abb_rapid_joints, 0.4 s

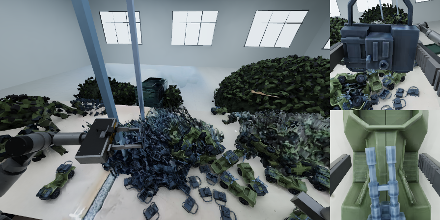R joints 94 -78 -37 -104 0 94 13, 311 -688 64, 16 -34 -93, -91 -42 0, 64. L joints -111 -59 116 -131 -94 50 44, 432 92 482, 7 -100 -3, -98 -7 -17, 64. Torso joints 644. Base. Camera 137 1 787, 85 -1 -53, 0 -100 1
T_ROB_R: MoveAbsJ [93.7,-78.1,-37.3,-104.2,-0.4,94.5,12.6], vmax, fine, tool0;
T_ROB_R: g_MoveTo 63.5;
T_ROB_L: MoveAbsJ [-111.5,-59.4,116.3,-131.3,-94.0,50.4,43.8], vmax, fine, tool0;
T_ROB_L: g_MoveTo 64.3;
Set_torso [643.6];
Set_base [0.0,0.0,0.0];

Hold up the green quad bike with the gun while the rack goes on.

T_ROB_R: MoveAbsJ [93.4,-78.6,-37.3,-103.4,-0.4,93.1,12.7], vmax, fine, tool0;
T_ROB_R: g_MoveTo 62.5;
T_ROB_L: g_MoveTo 23.0;
